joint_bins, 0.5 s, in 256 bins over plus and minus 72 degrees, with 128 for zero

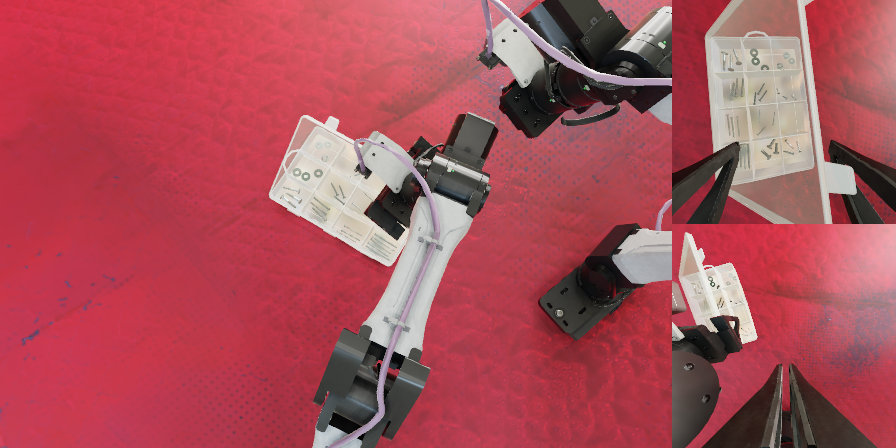R joints 7 72 77 -72 3 1, 271 -288 245, 37 -1 -93, 8 -100 4, 7. L joints -63 143 133 -66 -27 -77, 312 -133 102, 50 1 -86, 26 -96 14, 90. Camera 125 126 923, 23 -18 -96, -62 -79 0

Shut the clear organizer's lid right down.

128 128 128 128 128 128 16 124 129 126 133 113 144 255
